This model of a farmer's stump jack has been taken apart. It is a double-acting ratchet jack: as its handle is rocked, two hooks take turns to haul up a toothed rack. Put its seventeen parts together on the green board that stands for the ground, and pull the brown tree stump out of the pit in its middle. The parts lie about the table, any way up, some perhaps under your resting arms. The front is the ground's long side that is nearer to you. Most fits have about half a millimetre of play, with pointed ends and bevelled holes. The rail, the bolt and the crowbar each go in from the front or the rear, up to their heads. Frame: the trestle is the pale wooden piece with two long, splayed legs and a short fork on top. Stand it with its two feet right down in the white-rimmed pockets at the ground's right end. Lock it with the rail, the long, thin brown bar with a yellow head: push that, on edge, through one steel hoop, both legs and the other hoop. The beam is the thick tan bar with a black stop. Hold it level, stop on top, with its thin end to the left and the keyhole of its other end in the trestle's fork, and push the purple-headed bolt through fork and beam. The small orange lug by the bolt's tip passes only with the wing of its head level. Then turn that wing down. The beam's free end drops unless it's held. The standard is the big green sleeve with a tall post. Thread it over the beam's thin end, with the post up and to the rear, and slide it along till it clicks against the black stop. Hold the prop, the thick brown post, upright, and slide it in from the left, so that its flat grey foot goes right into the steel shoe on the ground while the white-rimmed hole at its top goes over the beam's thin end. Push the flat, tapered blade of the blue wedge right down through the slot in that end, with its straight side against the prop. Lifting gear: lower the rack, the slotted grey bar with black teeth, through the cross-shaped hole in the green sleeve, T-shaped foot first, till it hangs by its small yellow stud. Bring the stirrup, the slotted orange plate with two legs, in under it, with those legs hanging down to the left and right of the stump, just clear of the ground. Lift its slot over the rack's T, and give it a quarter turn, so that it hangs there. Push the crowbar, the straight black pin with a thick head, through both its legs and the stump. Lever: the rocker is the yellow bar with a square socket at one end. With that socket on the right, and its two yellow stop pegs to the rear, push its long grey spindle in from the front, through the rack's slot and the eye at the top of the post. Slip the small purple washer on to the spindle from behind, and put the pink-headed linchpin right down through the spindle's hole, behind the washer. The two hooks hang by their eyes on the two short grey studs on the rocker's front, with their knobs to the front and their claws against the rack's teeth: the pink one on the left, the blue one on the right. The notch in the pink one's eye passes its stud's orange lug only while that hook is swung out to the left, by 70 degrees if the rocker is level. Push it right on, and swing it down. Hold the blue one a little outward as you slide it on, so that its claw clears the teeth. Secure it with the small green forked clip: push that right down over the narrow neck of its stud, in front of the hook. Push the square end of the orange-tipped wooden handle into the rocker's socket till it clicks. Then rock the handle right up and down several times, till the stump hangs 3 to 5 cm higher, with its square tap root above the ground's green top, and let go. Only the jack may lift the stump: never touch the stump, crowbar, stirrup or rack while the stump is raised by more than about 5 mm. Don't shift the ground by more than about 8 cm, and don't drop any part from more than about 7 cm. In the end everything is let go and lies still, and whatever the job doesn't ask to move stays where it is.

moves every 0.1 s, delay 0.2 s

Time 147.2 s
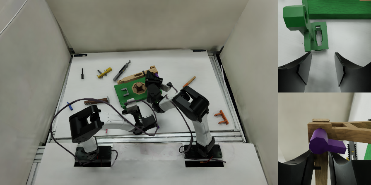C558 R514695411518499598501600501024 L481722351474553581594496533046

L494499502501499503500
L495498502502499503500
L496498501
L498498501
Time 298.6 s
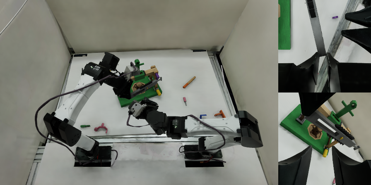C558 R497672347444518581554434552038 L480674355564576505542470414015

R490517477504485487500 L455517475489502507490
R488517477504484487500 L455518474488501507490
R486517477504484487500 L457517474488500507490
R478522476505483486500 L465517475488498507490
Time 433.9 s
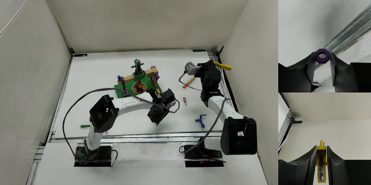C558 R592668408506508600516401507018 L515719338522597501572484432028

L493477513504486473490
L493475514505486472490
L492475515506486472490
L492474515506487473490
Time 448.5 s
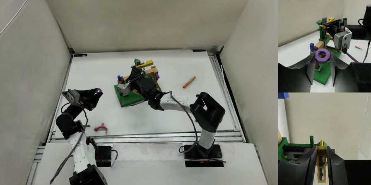C558 R484669397439503579499400503018 L447659356567477571572499431028

R498500505
R499500506
R499500506
R500500504
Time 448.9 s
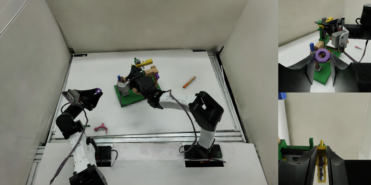C558 R483669399439504579499400504018 L447659356567477571572499431028

hold
hold
hold
R501498500498500506490
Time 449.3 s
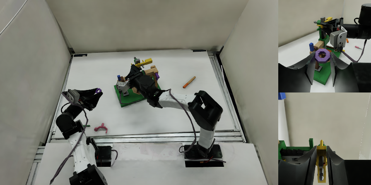C558 R483669400439504579499400504018 L447659356567477571572499431028

R501496500497500510490
R501494500495501516490
R501493501493501520490
R502492501492501522490
R502491501492501524490
R503492500492501523490
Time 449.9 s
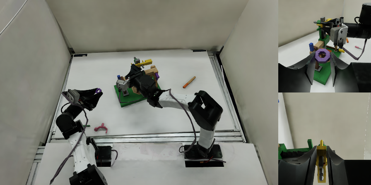C558 R483668400439500579512401509018 L447659356567477571572499431028

R503492500492501522490
R503494500494501518490
R503495500495501515490
R502496500496501510490
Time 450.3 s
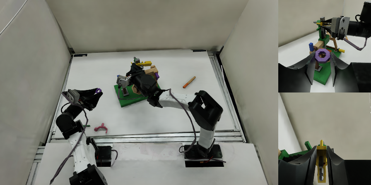C558 R483665401440494580530406515018 L447659356567477571572499431028

R502498499497500507490
R502498499498500505490
R502499499499500503490
R502499499499501503490
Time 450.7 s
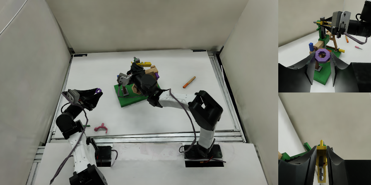C558 R483664401441492580536408517018 L447659356567477571572499431028

R502500499
R502500499
hold
hold
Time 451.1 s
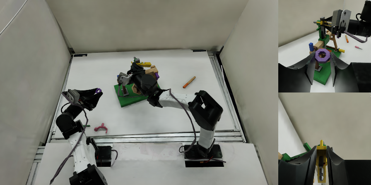C558 R484664401441491580539410518018 L447659356567477571572499431028

hold
L501495506496504496490
L502491512492507492490
L502485522486510488490
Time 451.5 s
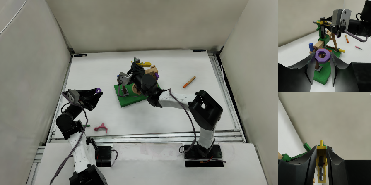C558 R484664401441491580539410518018 L447659356567477571572498431028

L504476526485512486490
L505469528486513486490
L504471529485513486490
L503472530483513486490
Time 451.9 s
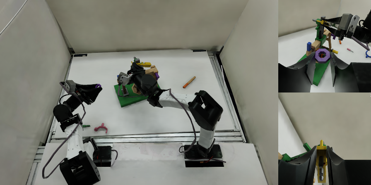C558 R484664401441491580539410518018 L446658365570481569564475427028

L504472529483513486490
L506472528482514487490
L507472527482514487490
L507474528480514487490
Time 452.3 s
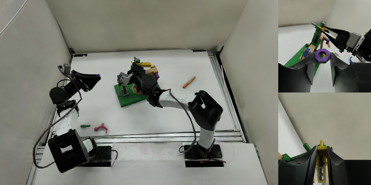C558 R484664401441490580539410518018 L445653378574483565551451429028

L507477529479514487490
L509480529478514487490
L510481530477514487490
L512483530477514488490
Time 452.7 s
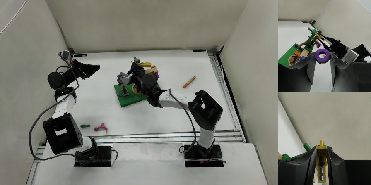C558 R484664401441490580539410518018 L445649389579485560536432436028

L514483530477513489490
L517486530477513489490
L519488530476513490490
L523493531476512490490
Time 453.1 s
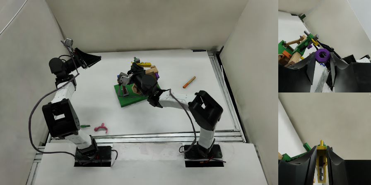C558 R484664401441491580539410518018 L447646401583488554520416450028

L526497532476512490490
L531502529478511491490
L534505528480510493490
L530503522484507494490
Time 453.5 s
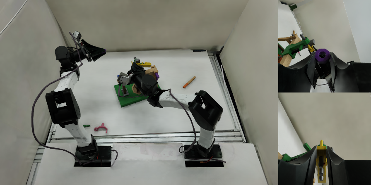C558 R484664401441491580539410518018 L453648412587491548507405469028

L531503520488506495490
L532505518490504496490
L536508520491504496490
L528503514494503497490
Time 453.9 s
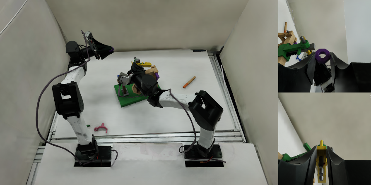C558 R484664401441491580539410518018 L461654419590494543500401485028

L529505512496503498490
L529506510497503498490
L535508511498503498490
L528504508499502498490
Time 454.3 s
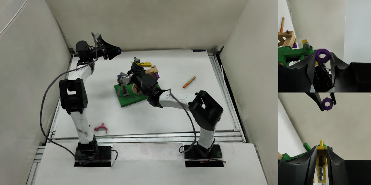C558 R484664401441491580539410518018 L470661424592496540497400495028

L531506506500503499490
L528502504502502499490
L528501504503502499490
L524502502503501499490
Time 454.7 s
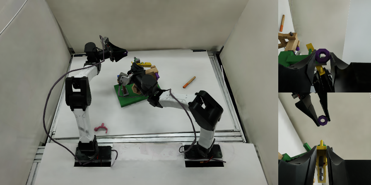C558 R484664401441491580539410518018 L478668426593497538496400502028

L523499500504502499490
L520494498505502499490
L517493497506502499490
L513492498506501499490
